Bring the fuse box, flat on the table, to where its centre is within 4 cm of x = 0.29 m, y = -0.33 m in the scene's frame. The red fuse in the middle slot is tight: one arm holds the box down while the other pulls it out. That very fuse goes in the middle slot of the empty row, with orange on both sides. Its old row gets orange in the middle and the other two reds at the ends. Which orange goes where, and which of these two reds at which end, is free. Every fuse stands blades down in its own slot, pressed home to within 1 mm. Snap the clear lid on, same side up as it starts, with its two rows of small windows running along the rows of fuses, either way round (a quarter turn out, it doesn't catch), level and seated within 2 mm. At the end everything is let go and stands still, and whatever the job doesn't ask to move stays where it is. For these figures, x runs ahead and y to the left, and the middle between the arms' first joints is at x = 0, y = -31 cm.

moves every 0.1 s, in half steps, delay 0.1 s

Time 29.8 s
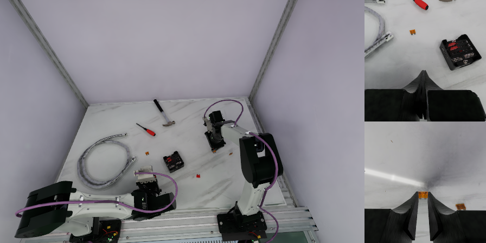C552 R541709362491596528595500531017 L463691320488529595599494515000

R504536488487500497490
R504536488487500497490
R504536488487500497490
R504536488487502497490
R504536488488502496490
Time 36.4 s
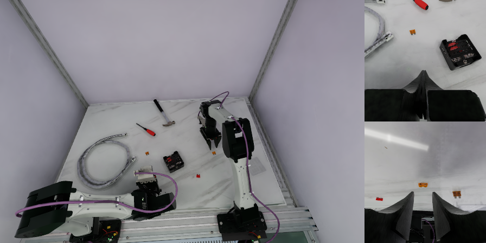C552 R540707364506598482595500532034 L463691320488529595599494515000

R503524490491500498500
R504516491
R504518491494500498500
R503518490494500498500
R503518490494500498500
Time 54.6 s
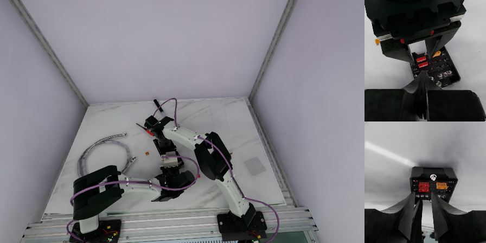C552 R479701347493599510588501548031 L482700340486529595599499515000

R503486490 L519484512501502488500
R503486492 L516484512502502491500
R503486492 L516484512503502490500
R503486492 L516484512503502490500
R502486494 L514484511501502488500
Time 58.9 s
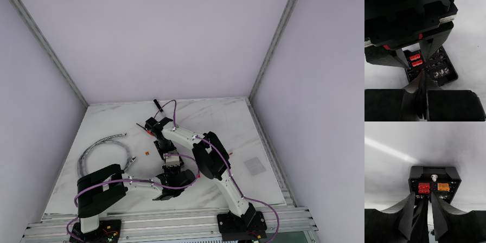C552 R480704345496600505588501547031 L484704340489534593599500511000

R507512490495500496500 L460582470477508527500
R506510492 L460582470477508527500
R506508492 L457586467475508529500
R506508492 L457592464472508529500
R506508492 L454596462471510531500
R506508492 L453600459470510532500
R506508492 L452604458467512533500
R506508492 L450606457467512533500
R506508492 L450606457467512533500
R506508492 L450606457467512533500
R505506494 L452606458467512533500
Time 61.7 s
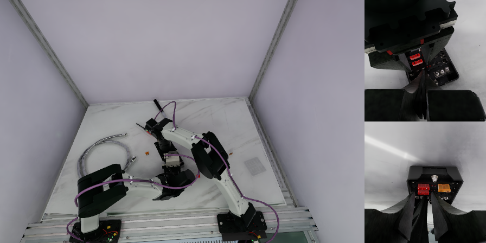C552 R481705344497600503588501547031 L484704340490534593599500511000

R501500498500500500481 L452606458467510533500
R500500500500500500483 L452606458467510533500
R500500500500500500483 L452604458467510533500
R500500500500500500483 L452604458467510533500
L452604458467510533500
L452606458467510533500
L452606458467510533500
L452604458467510533500
L452604458467510533500
L452604458467510533500
L452606458467512533500
L452606458467510533500
R500492500 L452606458467510533500
R498484499500500503490 L452604458467510533500
R497476500502500504490 L452604458467510533500
R496468499 L452604458467510533500
R496462499502500507490 L452604458467510533500
R494454501504500508490 L452604458467510533500
R494446501506500509490 L452604458467510533500
R493440500506500512490 L452604458467510533500
R493432500506500512490 L452606458467510533500
R492424501507500513490 L452604458467510533500
R490418500508500516490 L452604458467510533500
R488410499508500516490 L452604458467510533500
R487402500509500517490 L452606458467510533500
R486394499510498520490 L452606458467510533500
R487396500510500520490 L452604458467512533500
R487396500510500520490 L452604458467512533500
R487398500509498517490 L452606458467510533500
R487398500509498517490 L452606458467510533500
R487398500509498517490 L452604458467510533500
R489400501509500517490 L452606458467510533500
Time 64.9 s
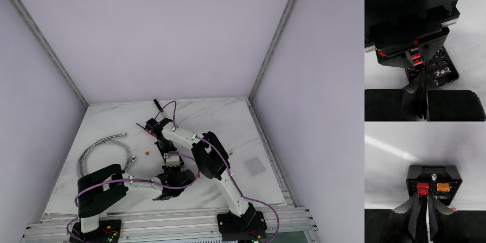C552 R481705344497600503589501546017 L484704340490534593599500511000

R489400501509500517490 L452604458467510533500
R489404501509500517490 L452604458467510533500
R488434509512500514490 L452604458467510533500
R491466508508500509490 L452604458467510533500
R493480510508500506490 L452604458467510533500
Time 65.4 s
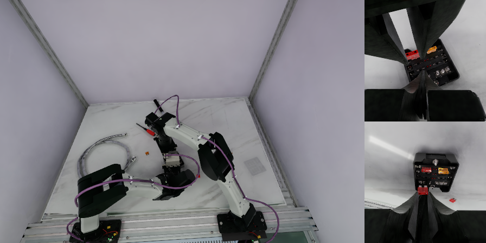C552 R480694343492600504588505546017 L484704340490535593599500511000

R491482511508500506490 L452604458467510533500
R493482512508500506490 L452604458467510533500
R493482512508500506490 L452604458467510533500
R493482512508500506490 L452604458467510533500
R491482511508500506490 L452604458467510533500
R491482511508500506490 L452604458467510533500
R491482511508500506490 L452604458467510533500
R491482511508500506490 L452604458467510533500
R491482511508500506490 L452604458467510533500
R491482511508500506490 L452604458467510533500
R491484511508500506490 L452604458467510533500
R494486508506500505490 L452604458467510533500
R494494508 L452604458467510533500
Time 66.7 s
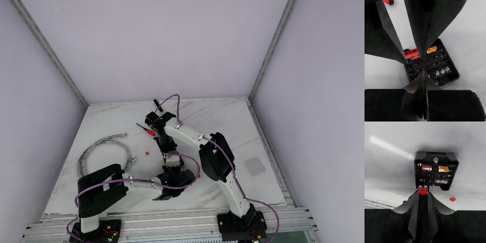C552 R480693343491599505588506546018 L484704340490535593599500511000

R497500508 L452604458467510533500
R497502508 L452604458467510533500
R497502508 L452604458467510533500
R501508508 L464578468476508525500
R507514513501500498490 L476552479485506516500
R509516512 L479544481486504515500
R516522512501498496490 L489522489492502507500
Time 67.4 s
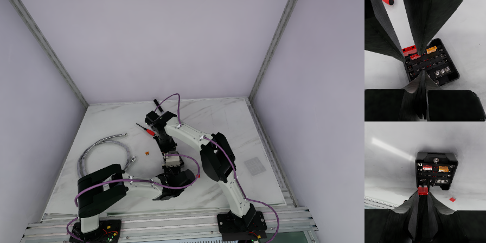C552 R480692344489599506588506546018 L484704340489535593599500511000

R522530514499498494490 L496500495499500502500
R526536515499498492490 L500488497500502497500
R530542513497498490490 L504474498502502494500
R532544514497496488490 L501462496502500491500
R533548513497496488490 L496456492503500492500
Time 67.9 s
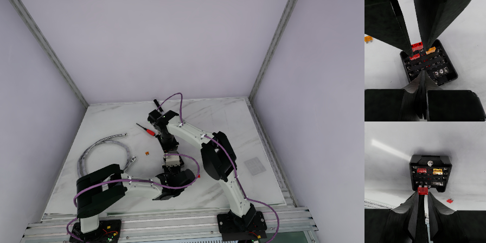C552 R482693346490599507589506545018 L485703340491534593599499511000

R533550513495496486490 L482464481
R536556512497496485490 L468472470
R531552509497496485490 L452486458497500508500
R525552504495496486490 L441502452495500514500
R520548500495496486490 L441512452494500518500
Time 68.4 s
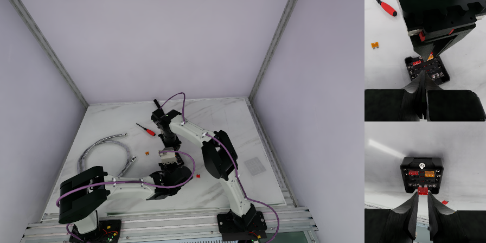C552 R485694349491599507589505546018 L483693339493533594599491511000

R517546501494496488490 L451518462494498518500
R518546499494496488490 L453520466495498516500
R518546499494498488490 L455518470496496515500
R517546498494498488490 L455516470496498515500
R517546498494498488490 L456512472499498514500
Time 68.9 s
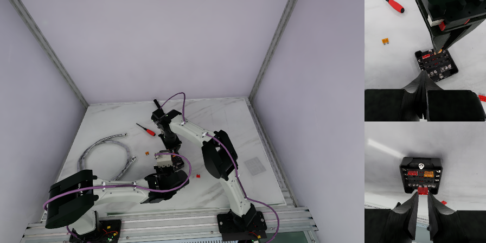C552 R485694349491599507588505546018 L479692334492536593599495510000

R517546498494498488490 L458514473499498514500
R517546498494498488490 L458514473499498514500
R517546498494498488490 L458514473499498514500
R516544499496498489490 L460514477499496514500
R513536500496498489490 L465514480500496513500
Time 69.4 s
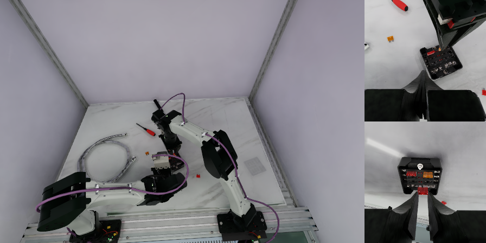C552 R486697349493600506588504547018 L476691332492537593599496510000

R507522500498498493490 L468516486500496513500
R503506502 L471516488503496512500
L474514488503498512500
L476514489504498511500
L474514491503498512500
L474514491501498511500
L474512491503498510500
L474512491503498510500
L476512489503498510500
L477512490503498510500
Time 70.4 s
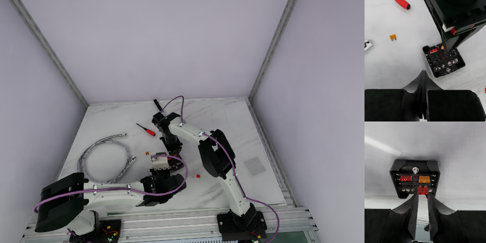C552 R488700349496600504588501547018 L475691331492537592599497510000

L476514492503498510500
L476514492503498510500
L476514492503498510500
L477514490503498510500
R496498502 L477512490503498510500
R496498502 L477512490503498510500
R496498502 L477512490503498510500
R496496502 L477512490503498510500
R496496502 L477512490503498510500
R496496502 L480510493503498510500
R496496502 L485506496502498507500
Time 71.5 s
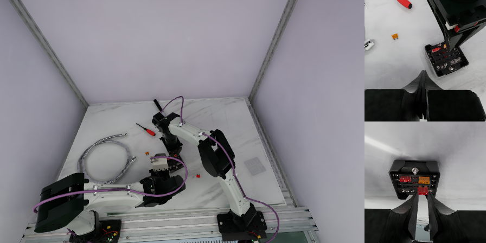C552 R488701348497600504588501547018 L473692330491537592600500510000

R496496502 L491502498
R496496502 L493502500
R498496503 L493504500
R499500502 L493504500
R502506501 L493504500
R503512500498500499490 L494504498
R507516498 L494504498
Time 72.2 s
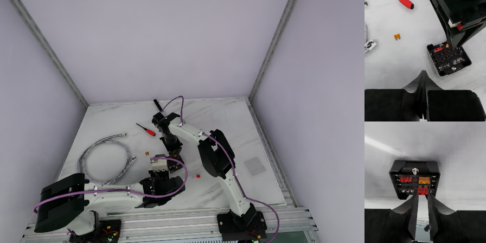C552 R487701349496600504588501547018 L473692330490536593599501510000

R509520494495500496490 L496502499
R509522494494500495490 L496502499
R510524493494500495490 L496502499
R510524490494500495490 L496502499
R509520492495500496490 L496502499
